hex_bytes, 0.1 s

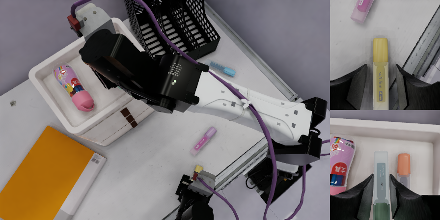R -153 454 241, -65 46 60, 71 7 71, 24. L 95 733 -37, 33 58 75, 93 -5 -37, 46. Camera 753, -1 96 27, 100 1 0

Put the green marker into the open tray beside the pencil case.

7E17D88287E77F0802FFF80080080080080080070C
